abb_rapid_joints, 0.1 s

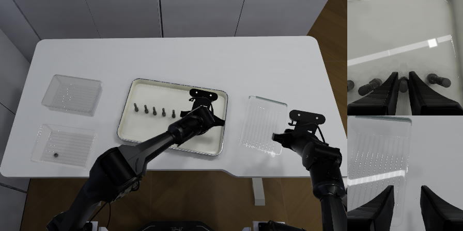R joints -12 67 -39 5 33 -5, 279 -355 121, 56 -12 -82, -21 -98 0, 29. L joints -53 129 -110 19 53 -47, 381 -96 34, 44 -10 -89, -24 -97 -1, 12. Camera -14 -14 869, 44 2 -90, 1 -100 -2
T_ROB_R: MoveAbsJ [-12.4,66.8,-38.6,4.7,32.9,-4.9], vmax, fine, tool0;
T_ROB_R: g_MoveTo 29.2;
T_ROB_L: MoveAbsJ [-52.6,128.9,-109.9,19.1,53.0,-47.5], vmax, fine, tool0;
T_ROB_L: g_MoveTo 11.9;

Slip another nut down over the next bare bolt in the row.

T_ROB_R: g_MoveTo 29.7;
T_ROB_L: MoveAbsJ [-52.6,129.7,-110.5,18.9,53.4,-47.2], vmax, fine, tool0;
T_ROB_L: g_MoveTo 0.0;
